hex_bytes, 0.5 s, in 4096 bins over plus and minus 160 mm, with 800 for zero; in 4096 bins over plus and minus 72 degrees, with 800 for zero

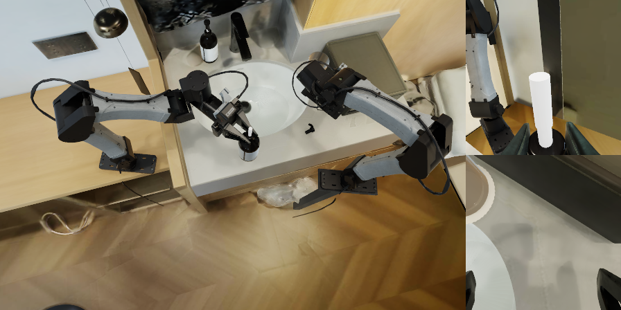R 319 812 454, 28 86 44, 76 8 -64, 93. L 55 666 258, 76 -2 -65, -65 4 -76, 26. Camera 980, 1 95 30, 100 -2 0

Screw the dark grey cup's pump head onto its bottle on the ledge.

5D1A056C56DC5779B90C56C58257E07BE7EC7A5FFF
